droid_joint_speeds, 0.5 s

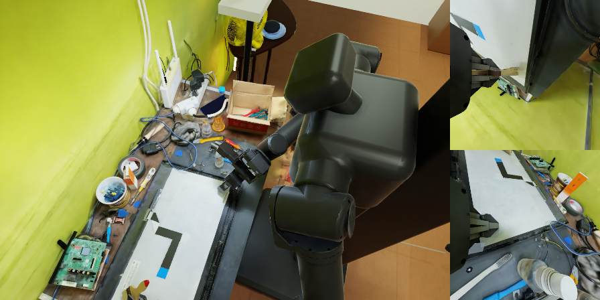R joints -2 -25 62 -114 -78 4 -62, 265 50 31, 48 31 -82, -17 -89 -43, 0. L joints 24 30 30 -88 158 17 36, 371 508 69, 82 -16 -55, 53 56 64, 12. Camera 95 436 1009, 20 -48 -85, -93 -37 0

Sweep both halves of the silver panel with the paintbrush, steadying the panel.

[0.00, 0.00, 0.00, 0.00, 0.00, 0.00, 0.00, 1.00, 0.17, -0.21, 0.04, -0.21, -0.12, 0.02, -0.04, 1.00]
